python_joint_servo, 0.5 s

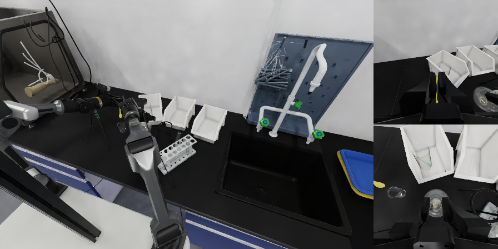R joints 42 125 -114 -18 57 39, 439 30 141, 53 13 -84, 20 -98 -2, 22. L joints -12 96 -62 0 -6 -1, 486 194 215, 91 -18 -38, -20 -98 -2, 3. Camera -136 -410 746, 70 23 -68, 32 -95 0
right.servo_j([0.740, 2.188, -1.998, -0.306, 0.998, 0.673])
right.gripper.move(0.022)
left.servo_j([-0.210, 1.674, -1.089, 0.005, -0.096, -0.014])
left.gripper.move(0.003)

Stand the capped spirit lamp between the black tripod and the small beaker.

right.servo_j([0.749, 2.228, -1.966, -0.336, 0.942, 0.698])
right.gripper.move(0.018)
left.servo_j([-0.197, 1.686, -1.044, 0.025, -0.144, -0.050])
left.gripper.move(0.000)
